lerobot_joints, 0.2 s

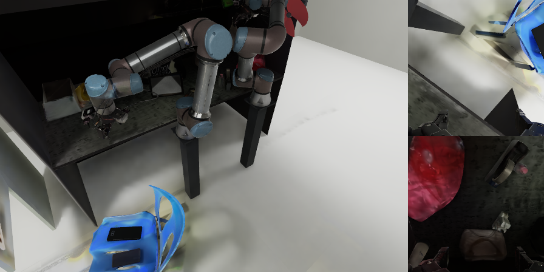R joints 45 -127 111 -95 -70 -41, 377 -359 423, 48 1 -88, -2 100 0, 88. L joints 175 -101 117 -107 -107 49, -22 705 231, 30 -1 -96, -57 80 -18, 88. Camera -885 761 917, 61 -40 -69, -55 -84 0
{"right_j1.pos": 45.3, "right_j2.pos": -126.5, "right_j3.pos": 110.9, "right_j4.pos": -95.0, "right_j5.pos": -70.1, "right_j6.pos": -41.4, "right_grip.pos": 100, "left_j1.pos": 175.3, "left_j2.pos": -101.0, "left_j3.pos": 117.1, "left_j4.pos": -107.2, "left_j5.pos": -106.7, "left_j6.pos": 49.0, "left_grip.pos": 100}

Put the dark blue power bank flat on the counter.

{"right_j1.pos": 45.3, "right_j2.pos": -126.5, "right_j3.pos": 110.9, "right_j4.pos": -95.0, "right_j5.pos": -70.1, "right_j6.pos": -41.4, "right_grip.pos": 100, "left_j1.pos": 186.2, "left_j2.pos": -87.7, "left_j3.pos": 111.2, "left_j4.pos": -110.9, "left_j5.pos": -104.2, "left_j6.pos": 53.1, "left_grip.pos": 100}
